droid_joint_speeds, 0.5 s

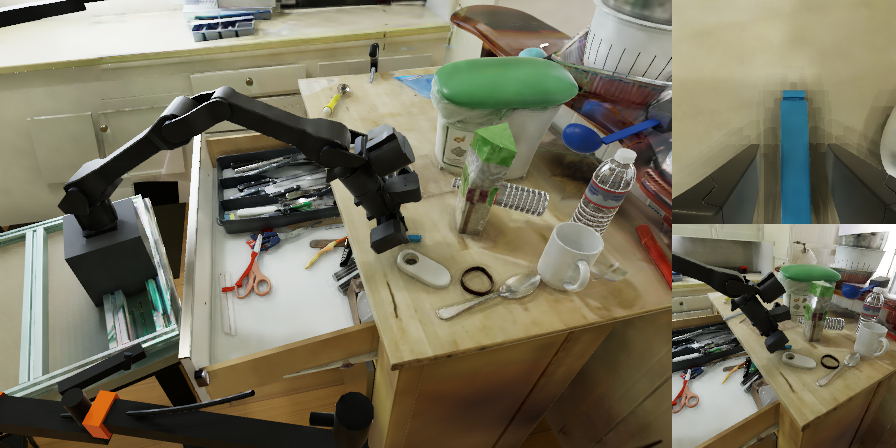R joints -32 147 126 -33 -2 -3, 534 -332 19, 50 -29 -82, -49 -87 1, 29. Camera 147 -796 587, 34 66 -68, 89 -46 -1

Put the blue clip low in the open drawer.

[0.00, 0.01, 0.00, -0.01, 0.00, -0.01, 0.68]
